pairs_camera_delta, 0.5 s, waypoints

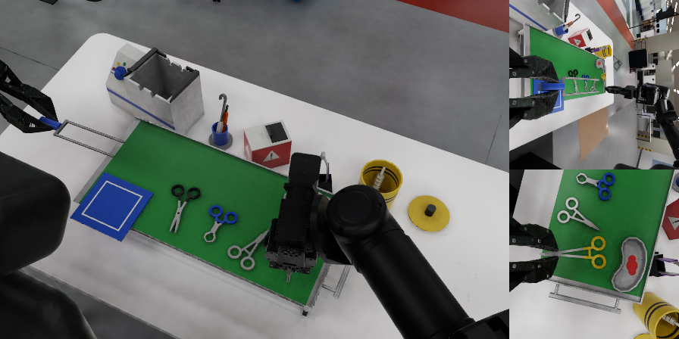R 63 175 952, 2 44 90, 98 15 -10, 9. L -377 -85 982, 82 56 14, -43 76 -49, 14. Camera 1007, 0 -55 -83

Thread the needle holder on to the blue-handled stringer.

R: position x=-80 y=-45 z=+5 rotation rx=+21.2 ry=-15.9 rz=-17.0 grip=-9 | L: position x=+0 y=+0 z=+0 rotation rx=-0.1 ry=+0.0 rz=+0.0 grip=-14
